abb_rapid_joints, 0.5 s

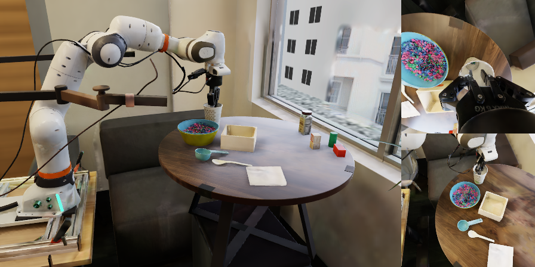R joints 13 27 5 -80 -3 107 48, 666 201 94, -1 0 -100, 51 86 0, 28. Camera 272 -1163 548, 22 90 -38, 97 -24 0
MoveAbsJ [13.2,26.8,4.7,-79.9,-2.6,107.0,47.8], vmax, fine, tool0;
g_MoveTo 27.9;

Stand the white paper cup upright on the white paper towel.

MoveAbsJ [12.9,25.5,4.8,-81.9,-2.5,108.3,47.2], vmax, fine, tool0;
g_MoveTo 27.5;
